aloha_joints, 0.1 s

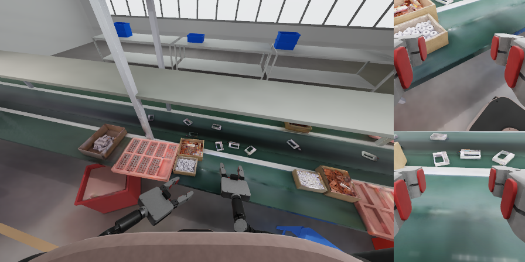R joints -97 109 -130 31 -112 -58 -48, 523 -237 110, 87 -14 -47, -18 -98 -3, 106. L joints -59 -92 130 -86 33 6 -10, 384 73 120, 61 -58 -53, -71 -71 -3, 106. Torso joints 265. Base. Camera 80 1 940, 69 -1 -73, 0 -100 1
[-1.029, -1.603, 2.260, -1.494, 0.578, 0.105, -0.183, 1.00, -1.686, 1.910, -2.271, 0.534, -1.951, -1.010, -0.843, 1.00, 0.265, 0.000, 0.000, 0.000]

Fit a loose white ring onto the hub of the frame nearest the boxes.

[-1.029, -1.603, 2.260, -1.494, 0.578, 0.105, -0.183, 1.00, -1.686, 1.910, -2.271, 0.534, -1.951, -1.010, -0.843, 1.00, 0.265, 0.009, -0.005, 0.010]
